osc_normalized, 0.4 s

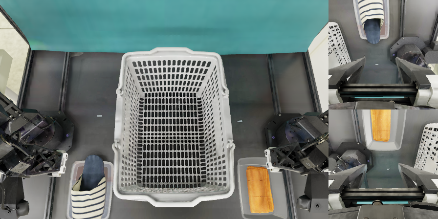R -131 -305 275, 2 -2 -100, -1 100 -2, 62. L -148 327 292, -1 0 -100, 5 100 0, 63. Camera -239 21 953, 35 0 -94, 1 -100 0

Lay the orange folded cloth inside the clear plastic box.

[-0.004, 0.001, -0.002, 0.000, 0.000, 0.000, -0.99, 0.000, 0.000, 0.000, 0.000, 0.000, 0.000, -1.00]
